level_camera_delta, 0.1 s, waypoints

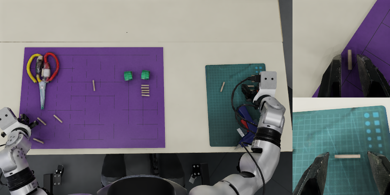R 380 838 195, 0 77 64, 100 0 -1, 49. L -404 847 81, -36 77 53, 82 0 57, 18. Camera 864, 2 98 18, 100 -2 0

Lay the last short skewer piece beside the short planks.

R501499501500500500501 L501504499499501499499
